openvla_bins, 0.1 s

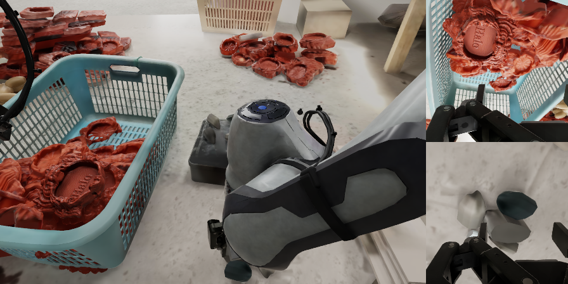R 60 219 607, -1 77 64, -98 13 -17, 76. L -348 -8 434, -3 35 94, -100 5 -5, 88. Camera 672, 0 -75 -66

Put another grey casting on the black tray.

128 131 128 128 128 128 219 128 128 128 128 128 128 255
